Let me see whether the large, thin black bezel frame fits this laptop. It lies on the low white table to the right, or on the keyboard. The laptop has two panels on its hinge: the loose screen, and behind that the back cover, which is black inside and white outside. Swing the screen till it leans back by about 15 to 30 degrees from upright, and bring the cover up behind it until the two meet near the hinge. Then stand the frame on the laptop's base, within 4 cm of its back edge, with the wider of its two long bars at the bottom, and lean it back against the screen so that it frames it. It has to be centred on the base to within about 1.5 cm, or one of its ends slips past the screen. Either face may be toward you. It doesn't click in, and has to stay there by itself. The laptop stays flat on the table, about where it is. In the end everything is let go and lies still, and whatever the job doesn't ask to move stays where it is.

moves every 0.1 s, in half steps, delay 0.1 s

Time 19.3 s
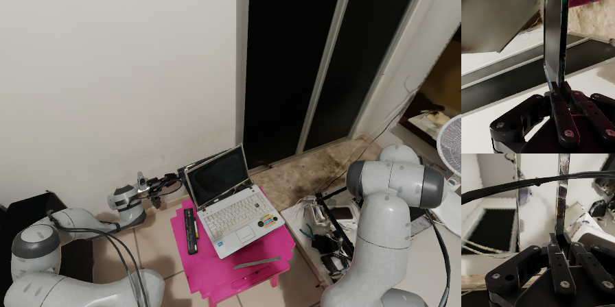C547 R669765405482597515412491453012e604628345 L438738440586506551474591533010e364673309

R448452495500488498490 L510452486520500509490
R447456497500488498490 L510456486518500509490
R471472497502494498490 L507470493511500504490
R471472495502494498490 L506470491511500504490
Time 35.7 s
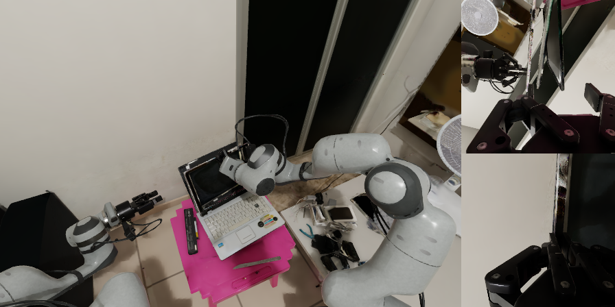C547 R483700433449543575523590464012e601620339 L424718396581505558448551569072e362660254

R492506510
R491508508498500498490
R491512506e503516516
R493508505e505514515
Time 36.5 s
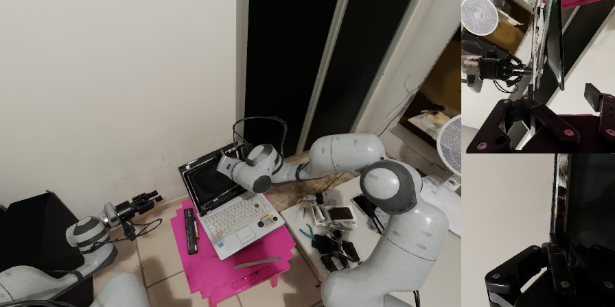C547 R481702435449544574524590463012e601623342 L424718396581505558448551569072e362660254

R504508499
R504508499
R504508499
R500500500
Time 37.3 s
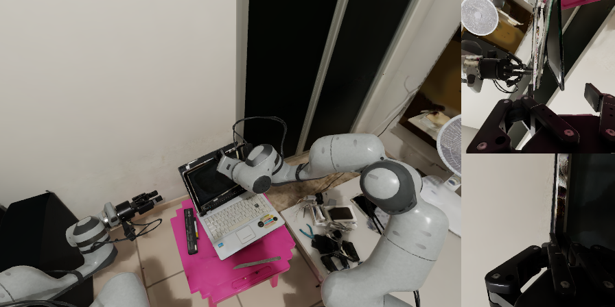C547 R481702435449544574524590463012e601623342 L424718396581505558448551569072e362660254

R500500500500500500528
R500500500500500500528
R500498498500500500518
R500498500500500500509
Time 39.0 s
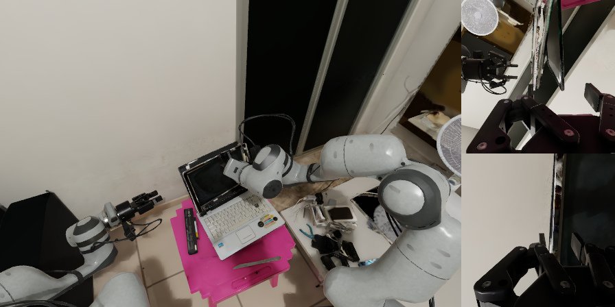C547 R490692421449544574524590463040e604611326 L424718396581505558448551569072e362660254

R538466451e525472433
R517490481e521496482
R502504498
R500504500
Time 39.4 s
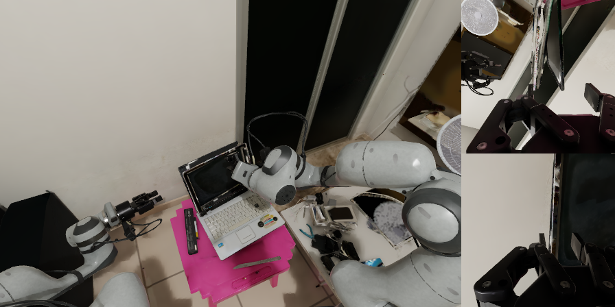C547 R495688415449544574524590463040e607606315 L424718396581505558448551569072e362660254

hold
hold
hold
hold
hold
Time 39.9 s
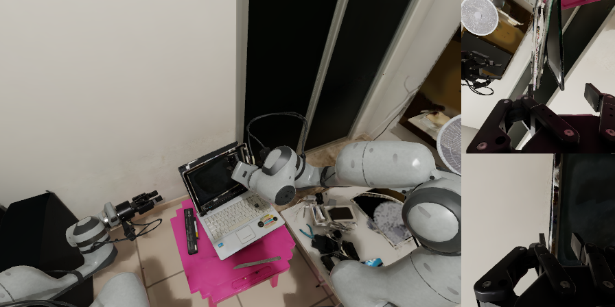C547 R495688415449544574524590463040e607606315 L424718396581505558448551569072e362660254

hold
hold
hold
hold
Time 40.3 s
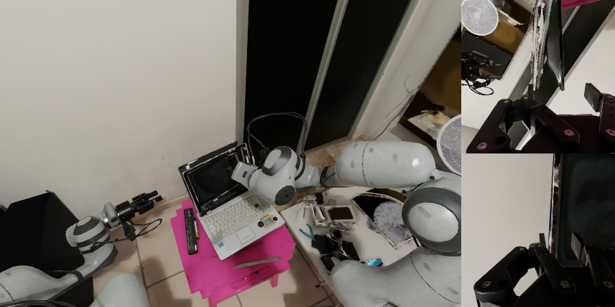C547 R495688415449544574524590463040e607606315 L424718396581505558448551569072e362660254

hold
hold
hold
hold
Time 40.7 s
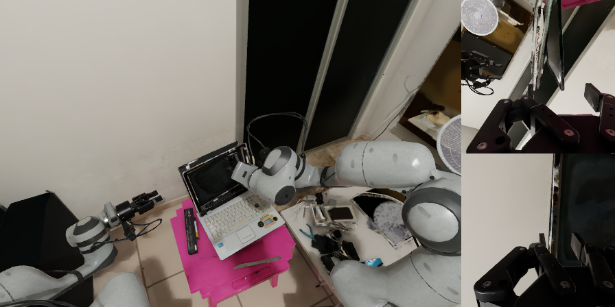C547 R495688415449544574524590463040e607606315 L424718396581505558448551569072e362660254

hold
hold
hold
hold
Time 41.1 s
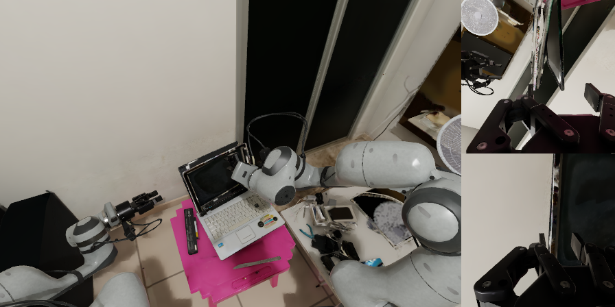C547 R495688415449544574524590463040e607606315 L424718396581505558448551569072e362660254

done
